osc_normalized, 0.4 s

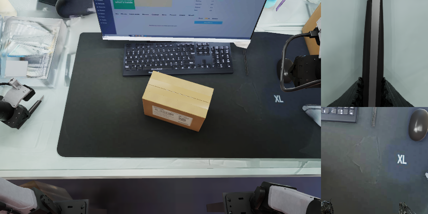R 278 -353 314, 48 -1 -87, 1 -100 1, 52. L 317 429 24, 24 -18 -95, -54 -84 3, 15. Camera -5 -3 813, 39 -3 -92, -5 -100 1

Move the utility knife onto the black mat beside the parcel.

[0.000, 0.000, 0.000, 0.000, 0.000, 0.000, -0.10, -0.221, -0.545, 0.219, 0.044, 0.066, 0.037, 1.00]
